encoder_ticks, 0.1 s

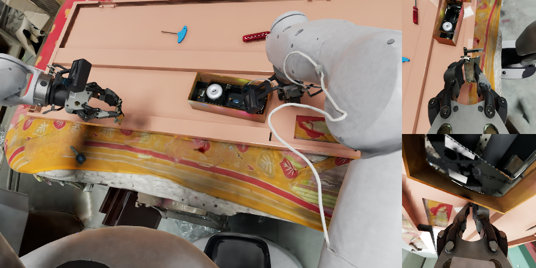R joints 30 -77 -67 -72 -24 -47 9, 495 -202 30, 0 3 -100, 96 28 1, 5. L joints -55 -51 85 -93 34 -46 44, 403 218 197, 0 -77 -64, -100 0 0, 22. Camera 148 -198 732, 32 31 -90, 11 -95 -29
2394,1168,1285,1233,1774,1518,2154,5,1417,1473,3014,990,2440,1524,2552,22

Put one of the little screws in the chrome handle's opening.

2416,1172,1285,1220,1779,1507,2156,0,1417,1473,3014,990,2440,1524,2552,0
